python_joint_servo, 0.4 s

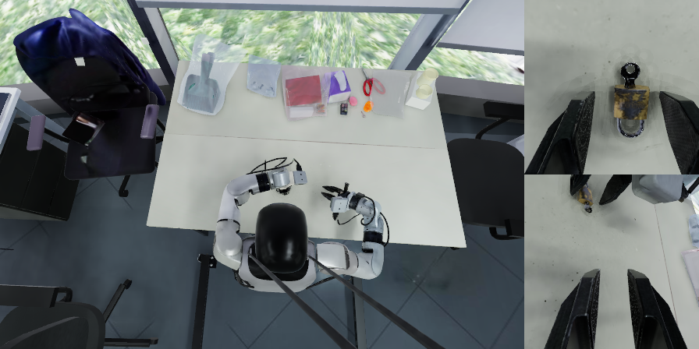R joints 0 -49 -10 6 6 -40 63, 246 -179 82, 46 76 -46, 76 -7 64, 20. L joints -84 14 -71 18 -44 78 -28, 271 -35 17, 3 -18 -98, -98 -19 0, 46. Camera -28 51 1042, 32 1 -95, 4 -100 1
right.servo_j([-0.007, -0.854, -0.173, 0.099, 0.099, -0.691, 1.094])
right.gripper.move(0.020)
left.servo_j([-1.467, 0.242, -1.234, 0.311, -0.769, 1.365, -0.485])
left.gripper.move(0.046)

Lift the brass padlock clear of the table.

left.servo_j([-1.460, 0.238, -1.242, 0.312, -0.771, 1.366, -0.485])
